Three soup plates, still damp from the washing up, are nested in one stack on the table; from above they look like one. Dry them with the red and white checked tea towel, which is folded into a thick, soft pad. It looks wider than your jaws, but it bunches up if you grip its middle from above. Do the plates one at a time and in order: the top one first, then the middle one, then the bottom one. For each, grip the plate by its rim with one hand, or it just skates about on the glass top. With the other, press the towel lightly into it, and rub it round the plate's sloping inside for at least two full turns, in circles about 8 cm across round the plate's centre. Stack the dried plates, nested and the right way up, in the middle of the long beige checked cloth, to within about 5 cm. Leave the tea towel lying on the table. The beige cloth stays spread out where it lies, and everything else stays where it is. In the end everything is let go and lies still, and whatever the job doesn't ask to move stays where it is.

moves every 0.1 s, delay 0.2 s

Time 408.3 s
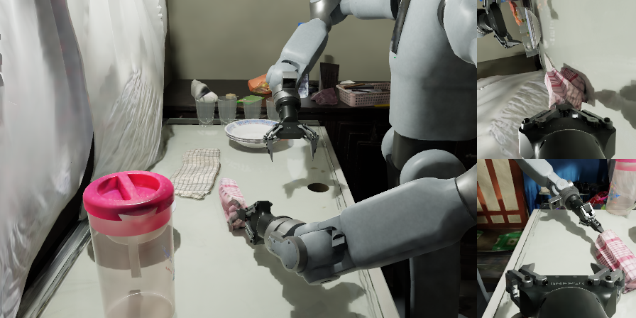C523 R534612522503552415400501497101e573529649 L497632482453520586488595472000e603557387

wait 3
R488501494502499502495 L505498491499498496516
R476501489504497504495 L509496482497497493516
R468499485505495505494 L512493482496497492513
R465500486505495506494 L513489487496497491500
R465501486505496506494e475504480 L515488489496498491500
R466501486506496505494e476505479 L514486492497499492500
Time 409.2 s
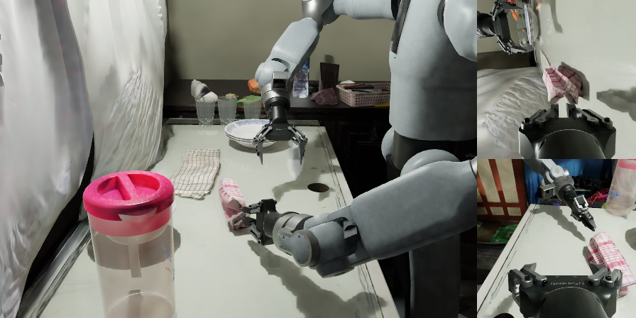C523 R523613517505558419401495491094e564529643 L502629474451530582502594467015e603544382

R466500484505496505500 L513487495497499493500
R465500484505496505500 L513487496497498493500
R465502485506496505500 L512489497498499494500
R464503485506495506500 L511492498498500495500
R472502488504496504500e483504478 L508495498499499496500
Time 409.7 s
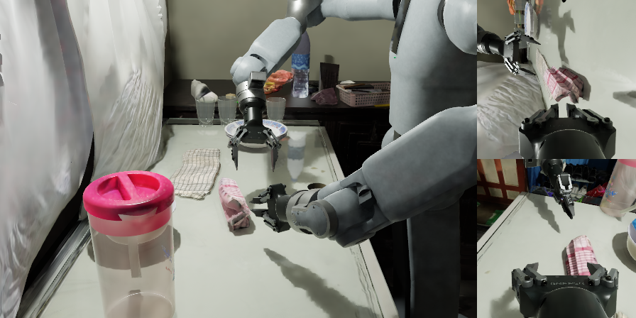C523 R507614509505566425402488482089e552530632 L507621469452539579515592463016e598523379

R479507489503498503500e488510482 L505498501
R484515489 L503502501
R492512491501499501500 L502502500
R495511495
R497513495 L501502500
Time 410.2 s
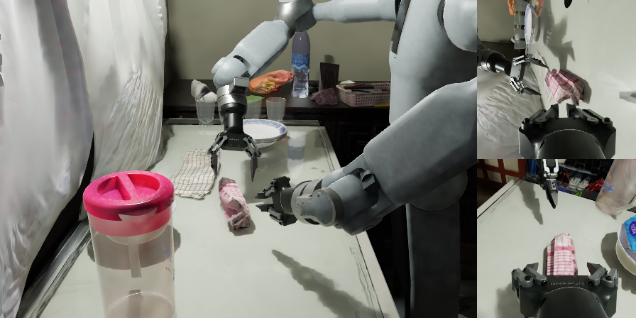C523 R497618504505571429404483477089e545532622 L509620469453541578518591462016e596515379

R500515495
R500513496
R500510497
R500508497
R501507497
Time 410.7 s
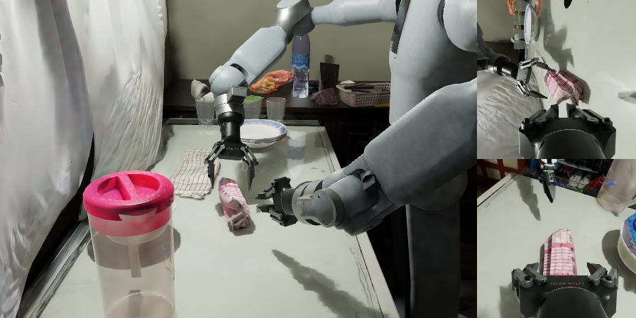C523 R496624502505571429404483477089e543535618 L510620469453542578518591462016e596515379

R501507497
R501507498
R501507498
R501505498
R501503499500500499495
